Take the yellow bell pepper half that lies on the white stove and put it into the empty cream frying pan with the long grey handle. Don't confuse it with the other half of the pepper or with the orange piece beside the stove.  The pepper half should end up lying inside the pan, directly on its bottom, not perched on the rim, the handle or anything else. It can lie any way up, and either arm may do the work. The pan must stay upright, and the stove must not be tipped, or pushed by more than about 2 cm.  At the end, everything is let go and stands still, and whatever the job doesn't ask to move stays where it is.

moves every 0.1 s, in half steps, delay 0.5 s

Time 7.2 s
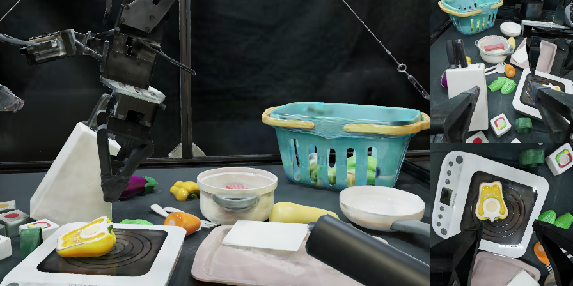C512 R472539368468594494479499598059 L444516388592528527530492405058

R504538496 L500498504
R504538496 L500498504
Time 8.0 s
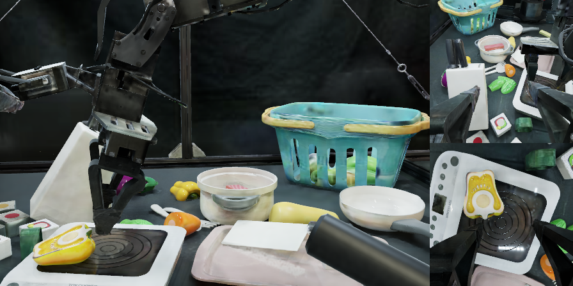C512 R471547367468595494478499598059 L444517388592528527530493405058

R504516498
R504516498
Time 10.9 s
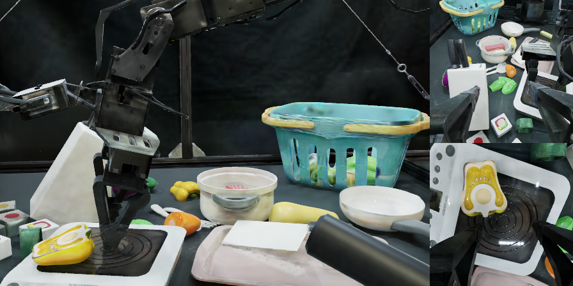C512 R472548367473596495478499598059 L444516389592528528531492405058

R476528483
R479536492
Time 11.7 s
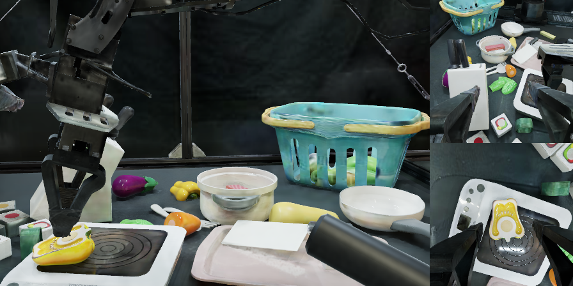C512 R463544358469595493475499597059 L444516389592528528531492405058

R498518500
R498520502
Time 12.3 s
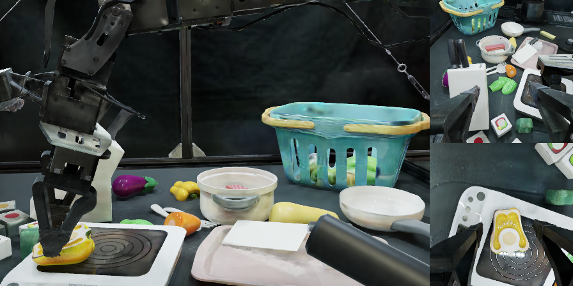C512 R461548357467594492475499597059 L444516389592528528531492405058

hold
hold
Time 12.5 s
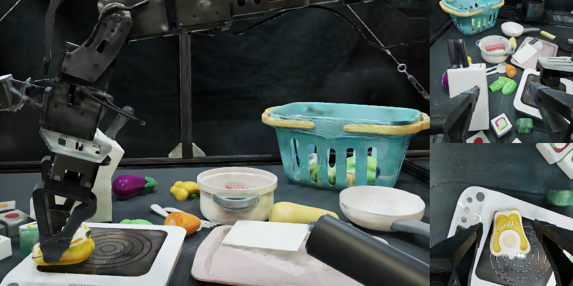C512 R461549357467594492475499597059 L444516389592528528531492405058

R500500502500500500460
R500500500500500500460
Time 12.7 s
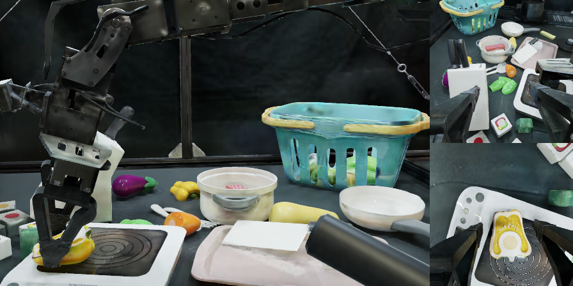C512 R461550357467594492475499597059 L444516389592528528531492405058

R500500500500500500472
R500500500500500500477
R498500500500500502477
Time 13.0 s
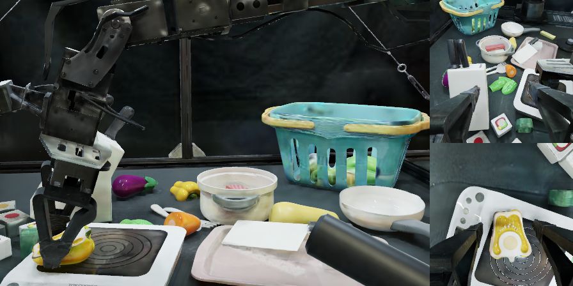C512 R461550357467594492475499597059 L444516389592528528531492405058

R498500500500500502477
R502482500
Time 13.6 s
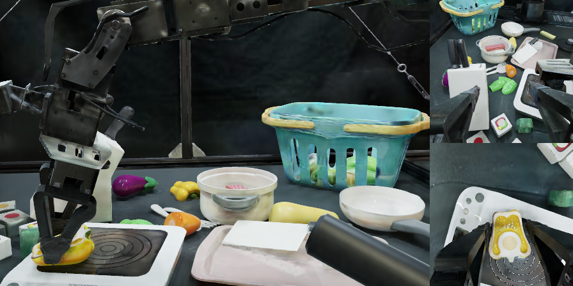C512 R460550357466594492475499597041 L444516389592528528531492405058

R583368546502484502490
R611416563504478496490
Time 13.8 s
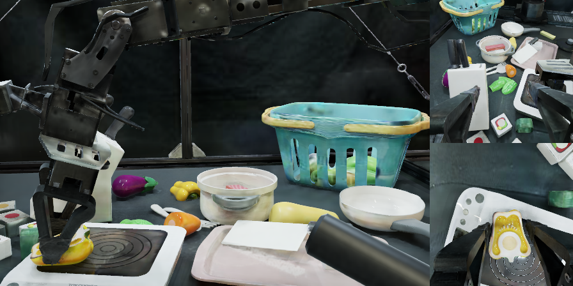C512 R461550357467594492475499597041 L444516389592528528531492405058

R626458577505476494490
R634488578505476493490
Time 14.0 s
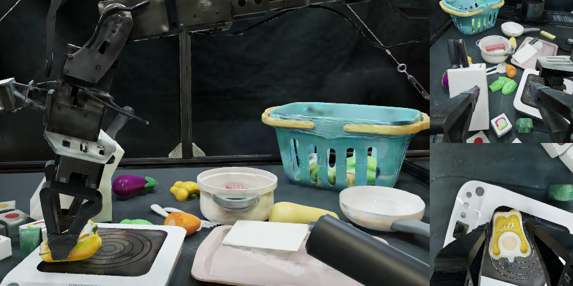C512 R463547357469595493474499597041 L444516389592528528531492405058

R636498574505474494490
R637502570505474494490
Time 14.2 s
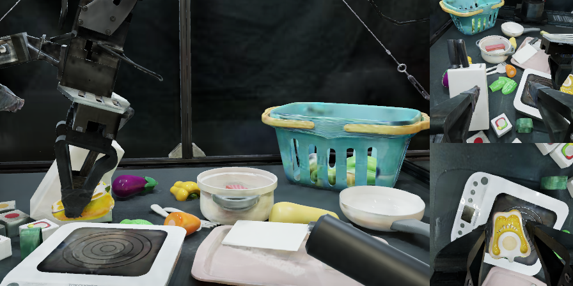C512 R468537358470595492471499596041 L444516389592528528531492405058

R637506570505474493490
R637508568505474493490
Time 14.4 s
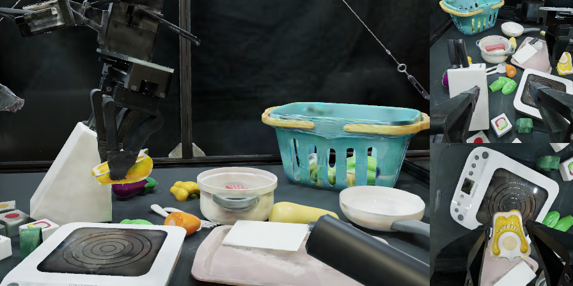C512 R478531363472596491464498593041 L444516389592528528531492405058

R637512570505474491490
R637514570505474491490
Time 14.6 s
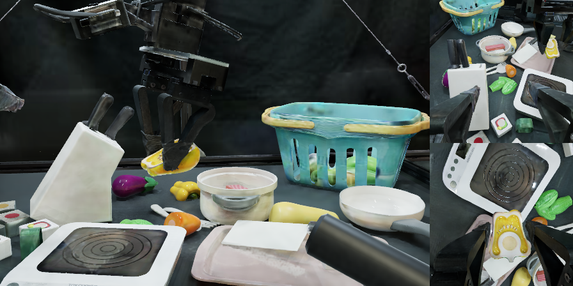C512 R490531370476597491456497590041 L444516389592528528531492405058

R639516568505476491490
R639518566505476491490
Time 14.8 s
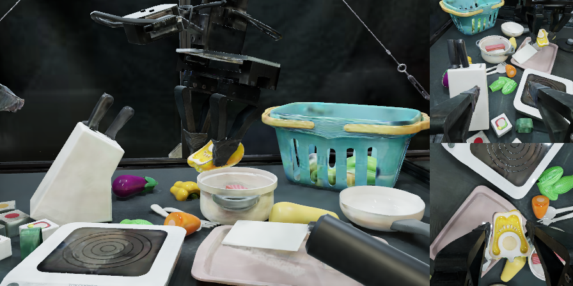C512 R505531377480598491446497584041 L444516389592528528531492405058

R638520564505474489490
R626520561505478489490
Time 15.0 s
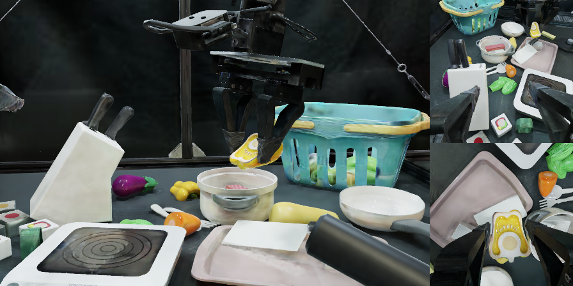C512 R514532382482598491440497580041 L444516389592528528531492405058

R617520554505480489490
R598518543503484490490
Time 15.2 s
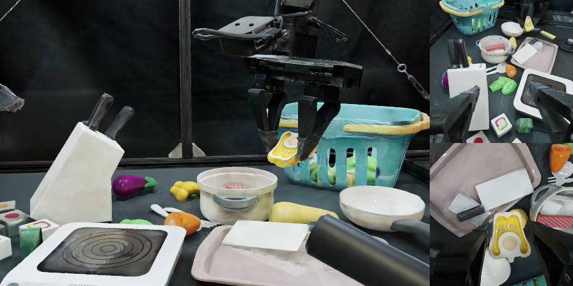C512 R525533388485599492433496574041 L444516389592528528531492405058

R580518535501488492490
R560516525499496492490
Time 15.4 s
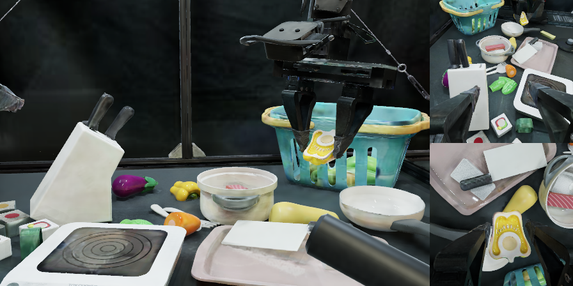C512 R537534393488599493427496568041 L444516389592528528531492405058

R542514517499500494490
R525510509
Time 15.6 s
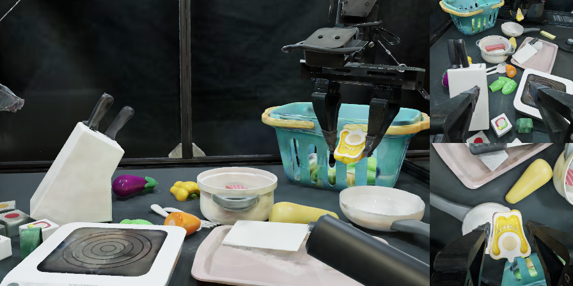C512 R550535400491599495421496561041 L444516389592528528531492405058

R516510504
R510508501
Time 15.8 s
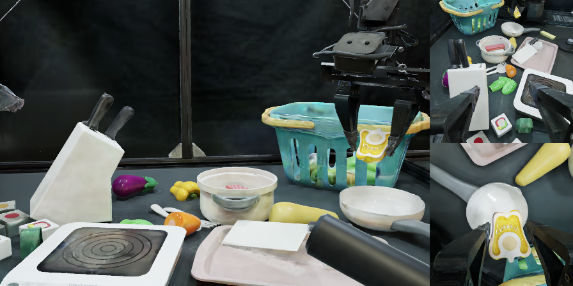C512 R557536403493600496418497558041 L444516389592528528531492405058

R508508501
R508508501
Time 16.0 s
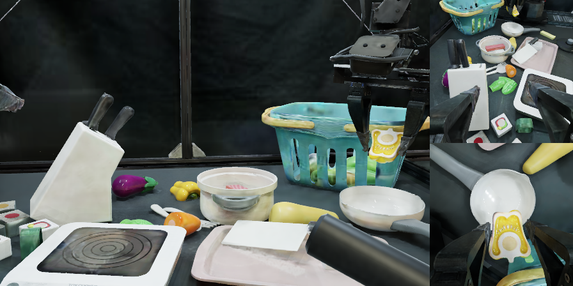C512 R559536405493600496418497558041 L444516389592528528531492405058

R508508501
R508508501
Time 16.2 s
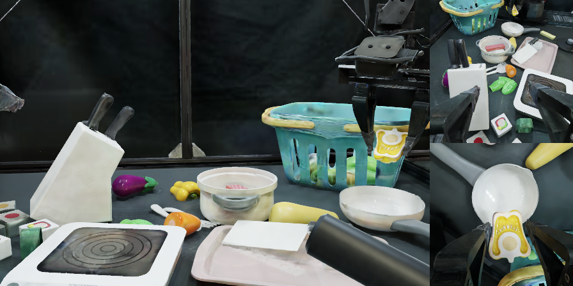C512 R561536405493600496418497558041 L444516389592528528531492405058

R508508501
R508508501
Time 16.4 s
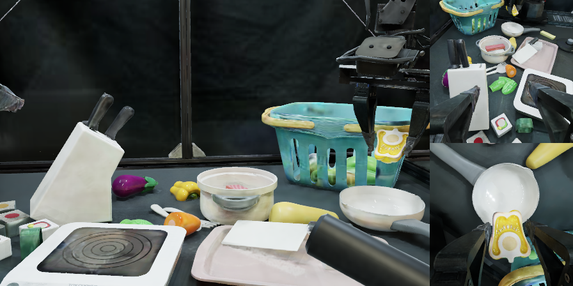C512 R561536405493600496418497558041 L444516389592528528531492405058

R508508501
R508508501
R504508498
R502506498
R502504498
hold
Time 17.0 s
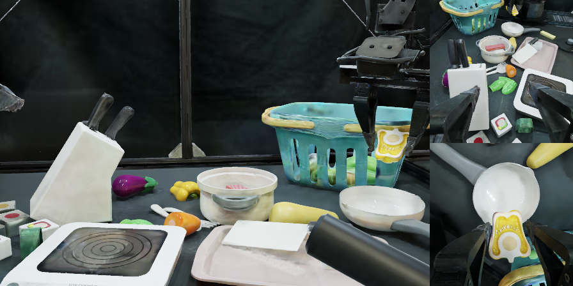C512 R561536405494600496418497558041 L444516389592528528531492405058

hold
hold
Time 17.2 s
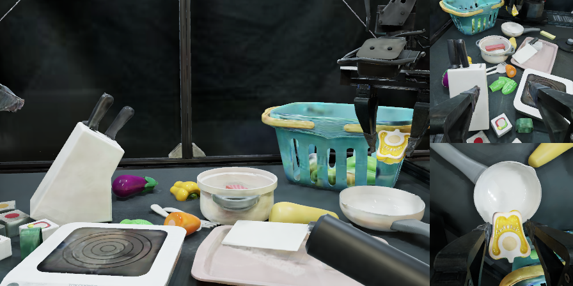C512 R562537405495600496418498558041 L444516389592528528531492405058

R500504500
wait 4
R491518491
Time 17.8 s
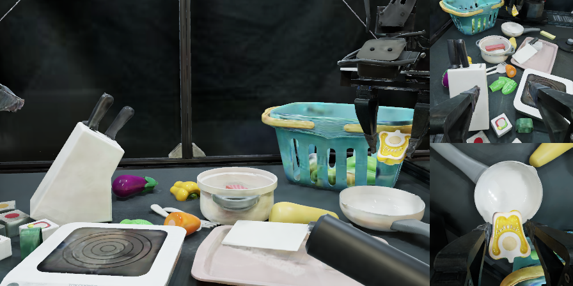C512 R562537405495600495418499558041 L444516389592528528531492405058

R480534484
R476552481
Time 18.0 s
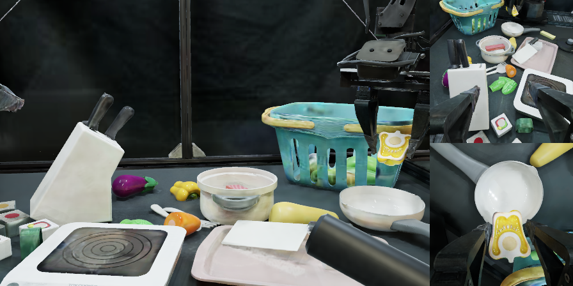C512 R562537405496600495418499558041 L444516389592528528531492405058

R478564479
R486564484
R491558489
R497546494
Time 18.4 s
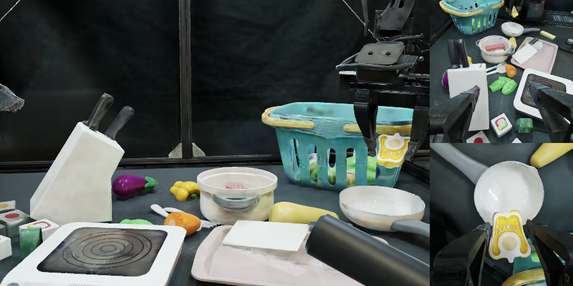C512 R561540405496600495418499558041 L444516389592528528531492405058

R500538496
R498526496
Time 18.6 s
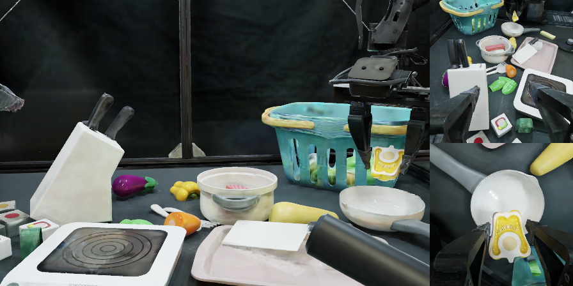C512 R559544404496600495418500558041 L444516389592528528531492405058

R500518496
R500510496500498500514
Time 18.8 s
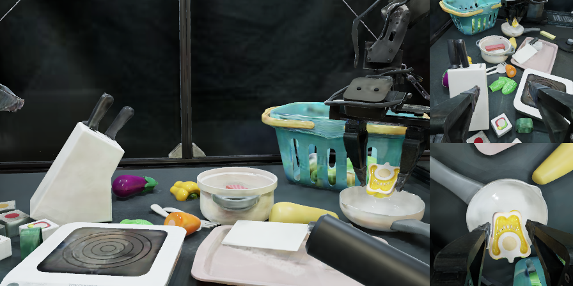C512 R558549403496600495418499557041 L444516389592528528531492405058

R501504494500498500514
R501502494500498500512
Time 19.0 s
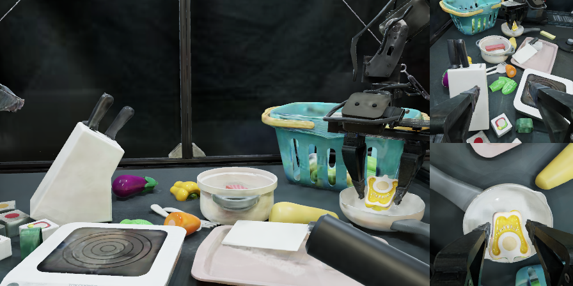C512 R558553403496600495418499558041 L444516389592528528531492405058

R500500496
R500500496
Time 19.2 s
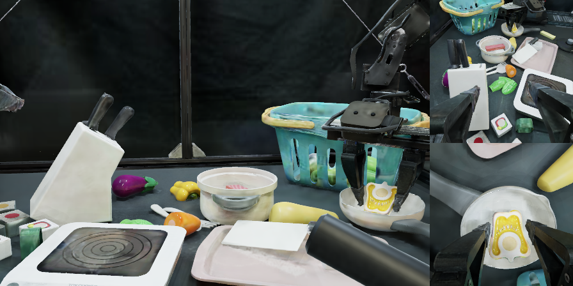C512 R558556403495600495419499558041 L444516389592528528531492405058

R500500496
R500500496
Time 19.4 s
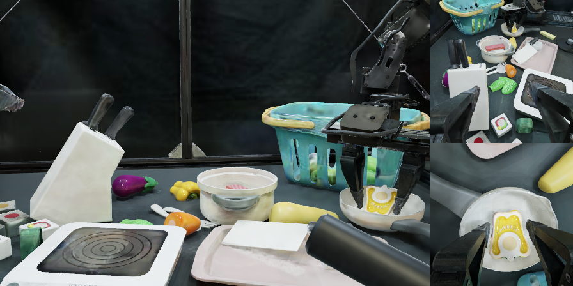C512 R558556403496600495419499558047 L444516389592528528531492405058

R500486496
R500474496
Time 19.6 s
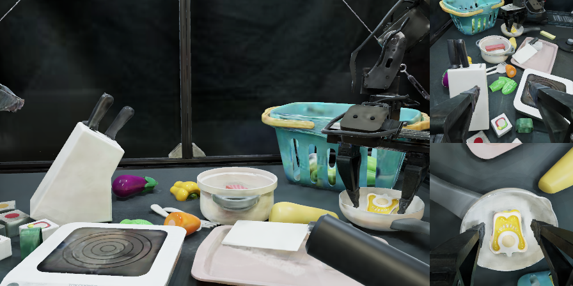C512 R558556402496600495419499558054 L444516389592528528531492405058

R495442493
R487414492
R480396486
R476392479
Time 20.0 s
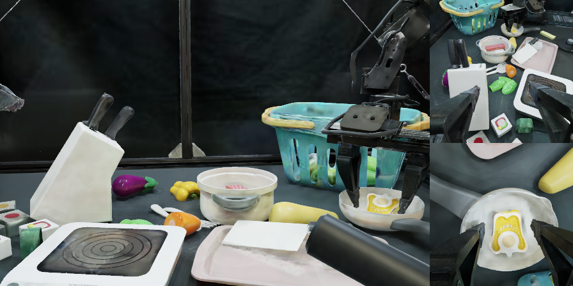C512 R558556402496600495419500558054 L444516389592528528531492405058

R476410481
R480432484
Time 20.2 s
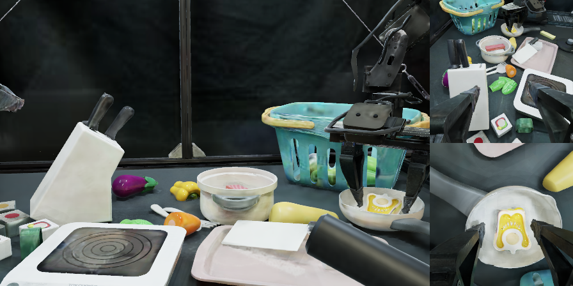C512 R559554402497600494418501558054 L444516389592528528531492405058

R485458490
R487474494
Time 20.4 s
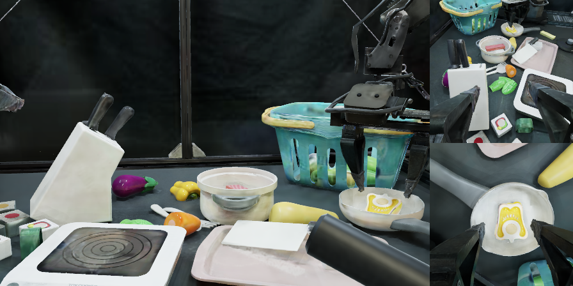C512 R559548401498600494418502558054 L444516389592528528531492405058

R488484499
R488486501
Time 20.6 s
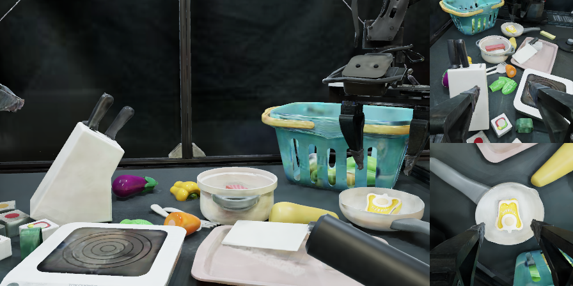C512 R557540399498600494418502558054 L444516389592528528531492405058

R490486501
R490486499
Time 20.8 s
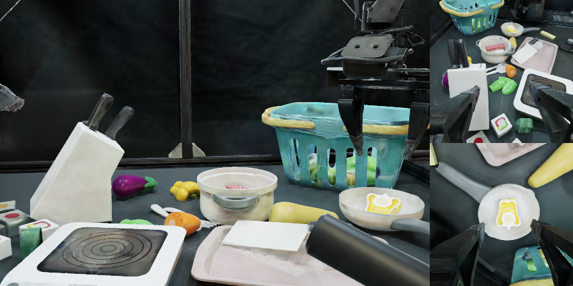C512 R557535398498600494418502557054 L444516389592528528531492405058

R490486499
R488486501
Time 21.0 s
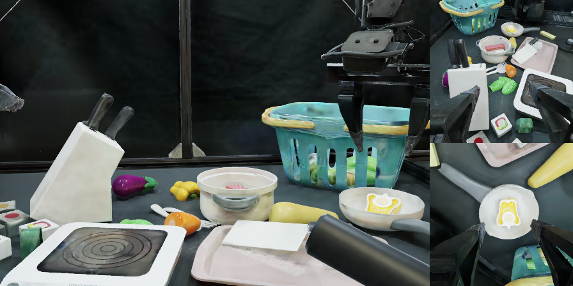C512 R556534398498600494418502557054 L444516389592528528531492405058

R488486501
R488486501
R490488501
R490488499
R492490499
R492490499
R492490499
R494492499
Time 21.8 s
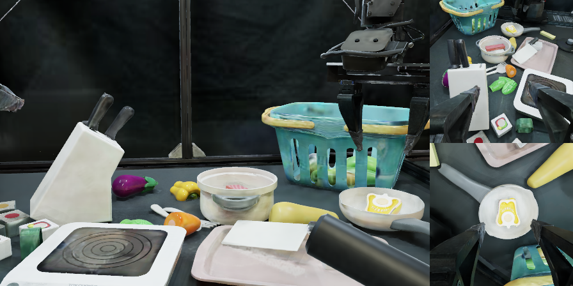C512 R556534398498600494418501557054 L444516389592528528531492405058

R494492499
R494492499
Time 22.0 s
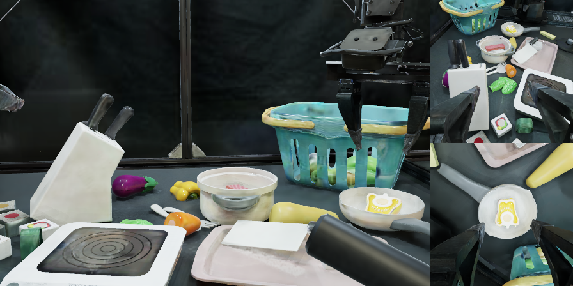C512 R556534398497600494418501557054 L444516389592528528531492405058

R494492499
R494492497
R494492499
R496494500
R494494499
R496494500
R496494500
R496494500
R496494500
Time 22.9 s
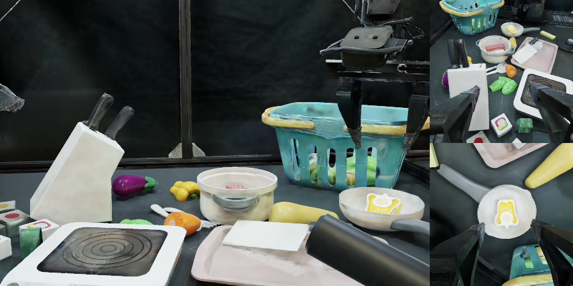C512 R556533398497600495418500557054 L444516389592528528531492405058

R496494500
R496496500
R496498500
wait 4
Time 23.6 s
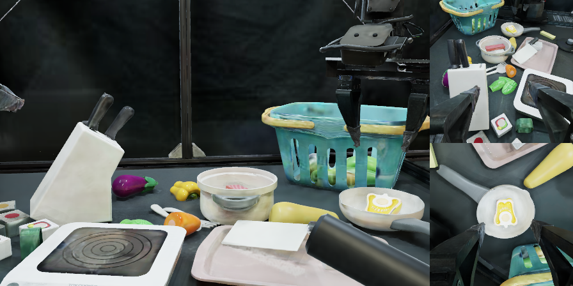C512 R555533398496600495418500557054 L444516389592528528531492405058

hold
hold
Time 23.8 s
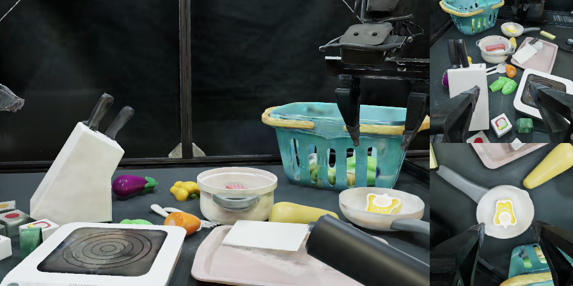C512 R555533398496600495418499557054 L444516389592528528531492405058

hold
hold
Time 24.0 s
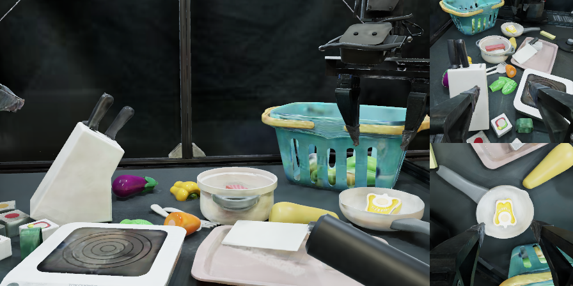C512 R555533398496600495418499557054 L444516389592528528531492405058

hold
hold
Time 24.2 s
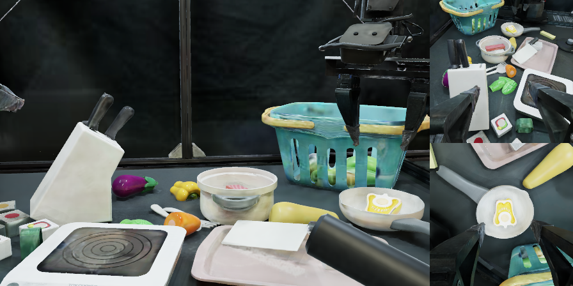C512 R555533398496600495418499557054 L444516389592528528531492405058

hold
hold
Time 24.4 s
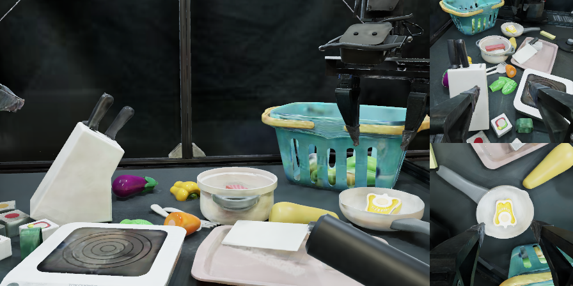C512 R555533398496600495418499557054 L444516389592528528531492405058

hold
hold
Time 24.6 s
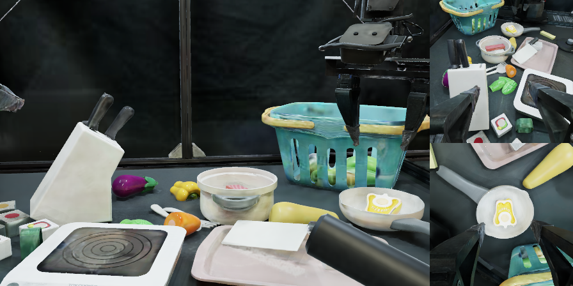C512 R555533398496600495418499557054 L444516389592528528531492405058

done
